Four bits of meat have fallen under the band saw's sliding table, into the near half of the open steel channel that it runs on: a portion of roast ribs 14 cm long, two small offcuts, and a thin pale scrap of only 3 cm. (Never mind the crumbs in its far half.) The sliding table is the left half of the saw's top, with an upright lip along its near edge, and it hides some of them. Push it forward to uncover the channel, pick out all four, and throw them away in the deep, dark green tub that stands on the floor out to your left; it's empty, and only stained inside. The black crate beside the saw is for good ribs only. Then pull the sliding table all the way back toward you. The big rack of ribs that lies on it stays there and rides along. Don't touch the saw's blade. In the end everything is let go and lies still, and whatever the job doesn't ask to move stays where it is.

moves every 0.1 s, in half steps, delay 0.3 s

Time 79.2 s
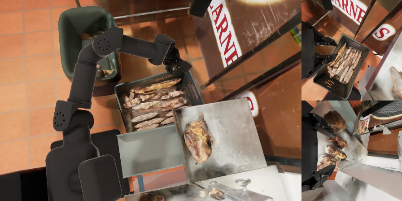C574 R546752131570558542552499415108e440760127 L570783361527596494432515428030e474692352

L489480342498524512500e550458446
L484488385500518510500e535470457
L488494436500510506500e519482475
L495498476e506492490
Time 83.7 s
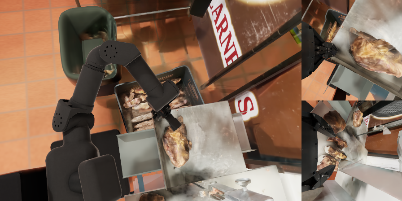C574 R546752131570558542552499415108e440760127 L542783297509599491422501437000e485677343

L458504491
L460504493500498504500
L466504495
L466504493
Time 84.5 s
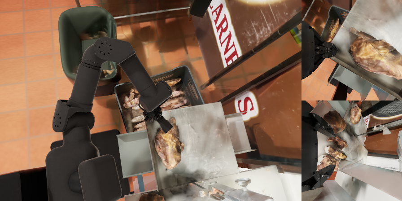C574 R546752131570558542552499415108e440760127 L531784295508599492424501435000e481677345

L458504491
L458504491
L466502493500500504500
L466502493
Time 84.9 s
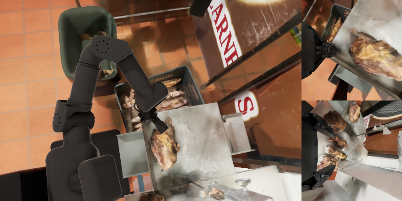C574 R546752131570558542552499415108e440760127 L525784294507599493425501434000e478677346

L466502493500498502500
L462502493
L460504491500498504500
L458504491500498506500
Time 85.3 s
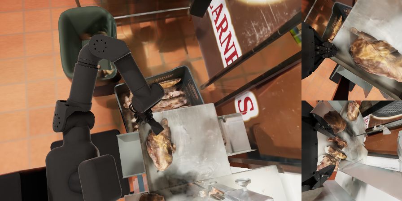C574 R546752131570558542552499415108e440760127 L520784293506600494425501434000e476677347

L460504491
L460502491500498504500
L466502493
L466502491
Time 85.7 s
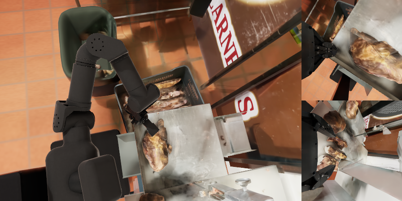C574 R546752131570558542552499415108e440760127 L514784292506600495426501433000e474677348

L466502491500498504500
L462502491
L460502491
L458502491500498504500
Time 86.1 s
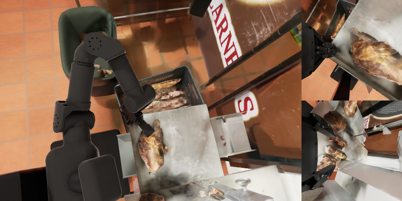C574 R546752131570558542552499415108e440760127 L509784291506600495427501432000e472677349

L460502491
L460504491
L466502491500498504500
L476502493
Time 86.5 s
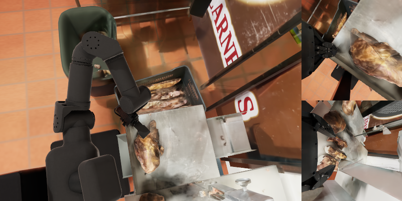C574 R546752131570558542552499415108e440760127 L503784290505600497428501431000e470677349

L480502493
L508466498498500506500
L538428503498500506500
L561404520500502498540
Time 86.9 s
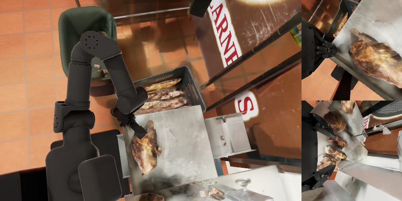C574 R546752131570558542552499415108e440760127 L500784289506600497429503430000e469676349

L567396530500500494540
L549416526500498496540
L537438517500498496540
L520468509500500498540
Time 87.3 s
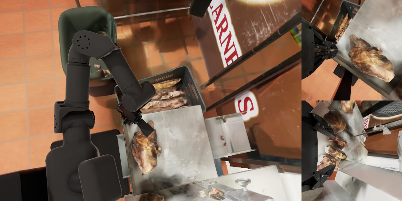C574 R546752131570558542552499415108e440760127 L506770292501600496428498430017e467670347

L512490502500500498540
L502498498500500498540
L500500498498500500530
L500500498498500500517
